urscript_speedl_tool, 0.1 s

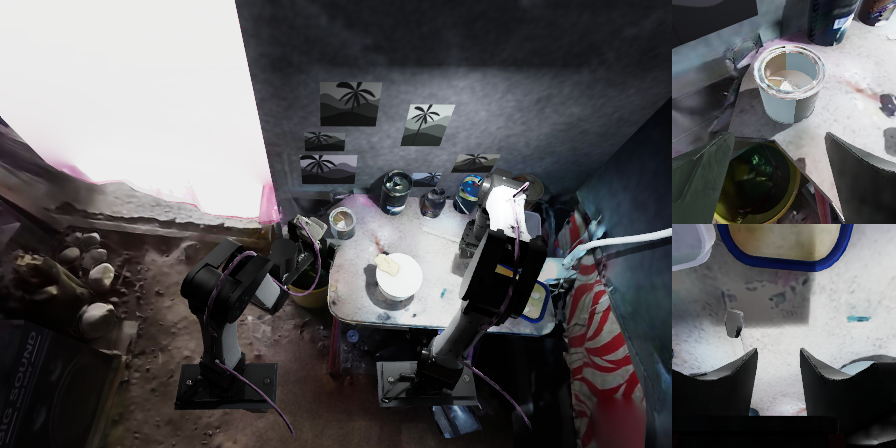R 360 900 433, 20 97 -14, -47 -3 -88, 40. L -10 923 476, 57 20 79, 81 0 -59, 87. Camera 975, 2 87 49, 100 -2 0

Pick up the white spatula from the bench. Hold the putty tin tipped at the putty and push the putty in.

speedl(in_tool([-0.017, -0.133, 0.054, 0.06, -0.14, -0.04]), a=5) # right
rq_move(139) # right
speedl(in_tool([-0.029, 0.040, 0.060, 0.00, 0.00, 0.00]), a=5) # left
rq_move(0) # left
